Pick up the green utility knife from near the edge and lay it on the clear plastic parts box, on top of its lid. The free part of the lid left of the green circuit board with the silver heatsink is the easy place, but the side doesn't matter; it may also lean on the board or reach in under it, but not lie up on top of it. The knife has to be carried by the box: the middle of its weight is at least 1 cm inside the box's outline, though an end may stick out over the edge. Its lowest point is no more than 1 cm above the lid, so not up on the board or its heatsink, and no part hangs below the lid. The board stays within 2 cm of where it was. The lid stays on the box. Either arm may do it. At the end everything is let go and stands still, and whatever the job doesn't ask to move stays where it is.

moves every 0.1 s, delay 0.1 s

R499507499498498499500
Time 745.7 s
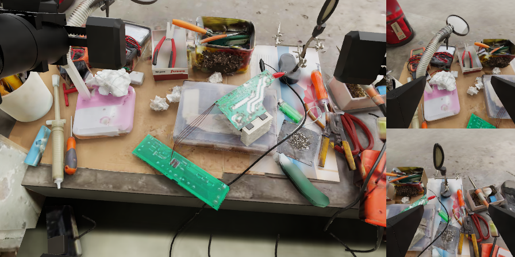C563 R576572318507564576599502489086 L462570328507562578599502490086

R496527495493493497500
R491553488485486494500
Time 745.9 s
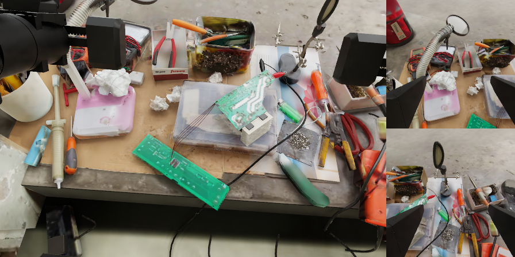C563 R576576317506567574600500492086 L462570328507562578599502490086

R486573479480479492500
R483583469478475492500
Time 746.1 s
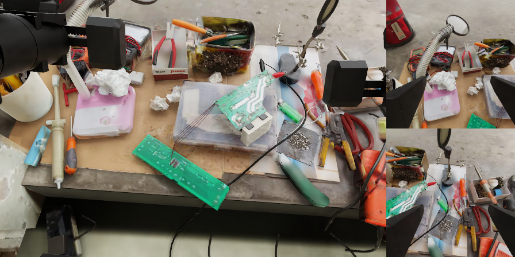C563 R573590313500576565600495506086 L462570328507562578599502490086

R481585460477472494500
R481580454479472497500
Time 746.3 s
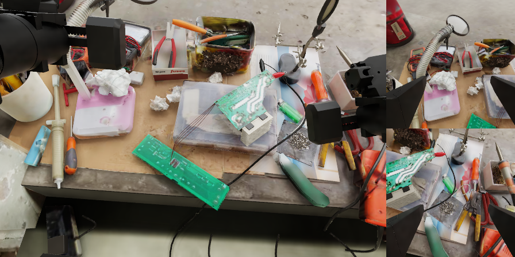C563 R570607306493586551596493526086 L462570328507562578599502490086

R482567453482475500500
R486550459486480501500
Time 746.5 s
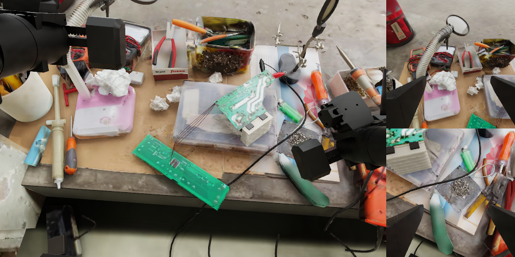C563 R566621296485592537590497544086 L462570328507562578599502490086

R491529474492487501500
R496512489497495501500
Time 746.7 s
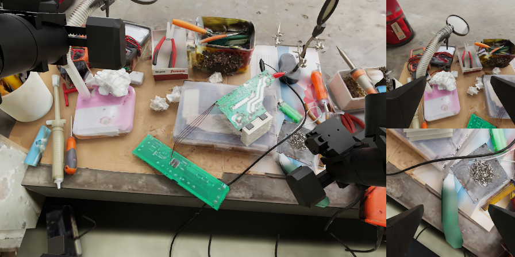C563 R564628290481594529585501553086 L462570328507562578599502490086

R500503498
hold
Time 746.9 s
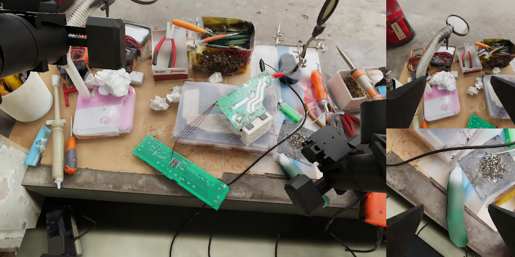C563 R564628289480594528584502554086 L462570328507562578599502490086

hold
hold
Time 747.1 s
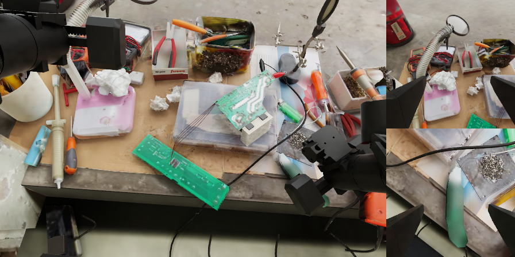C563 R564629289480594528584502554086 L462570328507562578599502490086

hold
R500505500500500500492
R499510500500500500492
R499514499500500500490
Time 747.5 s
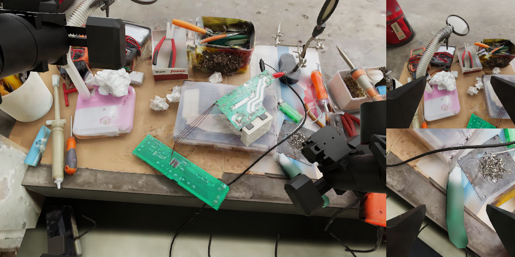C563 R564630289480594528584502554074 L462570328507562578599502490086

R500513500
R500514500500500500487
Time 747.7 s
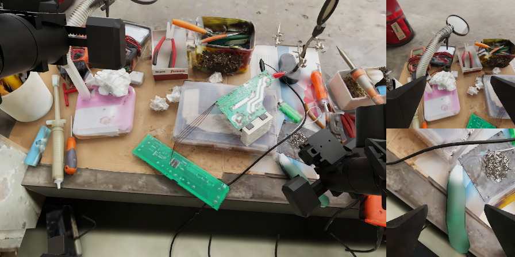C563 R564633289480594529584502554064 L462570328507562578599502490086

R500513500
R500512500500500500489
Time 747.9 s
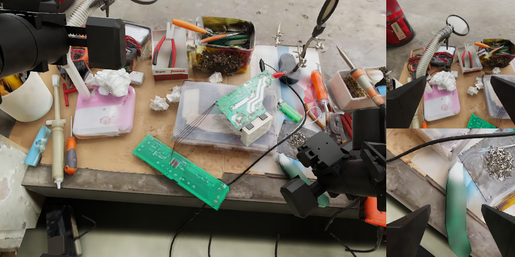C563 R564636289480594529584501554056 L462570328507562578599502490086

R500512499
R500509500500500500489
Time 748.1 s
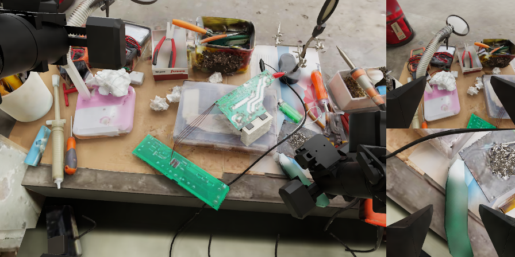C563 R564638289480594529584501554052 L462569328507562578599502490086

R500505500
R500502500500500500460
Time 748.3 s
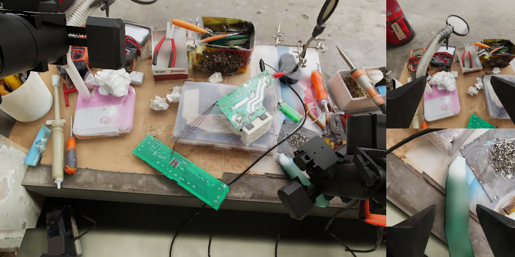C563 R564639289480594529584501554046 L462569328507562578599502490086

R500501499499500500460
R500501499499500500465
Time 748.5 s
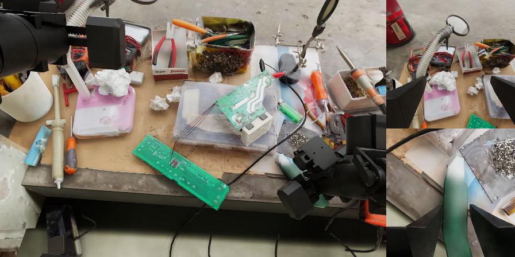C563 R563639289480594529584502554032 L462569328507562578599502490086

R500501500500500500469
R501501500500500499469
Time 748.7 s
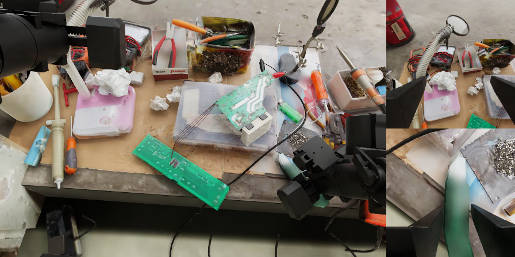C563 R563639289480594529584502554032 L462569328507562578599502490086

R500501499500500500469
R501493498
R502485497
